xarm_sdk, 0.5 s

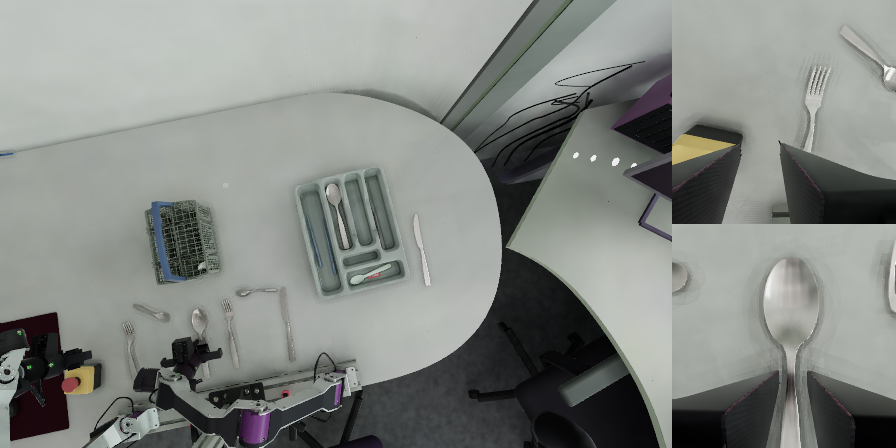R 184 88 20, 34 -1 -94, -2 -100 0, 22. L 223 376 129, -9 0 -100, 7 -100 0, 25. Camera 348 -358 1094, 10 -2 -99, -20 -98 0
right.set_servo_cartesian([184.3, 88.5, 20.1, -179.9, -20.1, -1.3])
right.set_gripper_position(207)
left.set_servo_cartesian([222.8, 376.4, 128.6, -179.9, 5.0, 4.2])
left.set_gripper_position(243)

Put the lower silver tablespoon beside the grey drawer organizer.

right.set_servo_cartesian([184.9, 88.2, 47.2, -179.6, -19.7, -1.2])
right.set_gripper_position(232)
left.set_servo_cartesian([222.6, 376.6, 128.6, -179.8, 5.1, 4.2])
left.set_gripper_position(247)
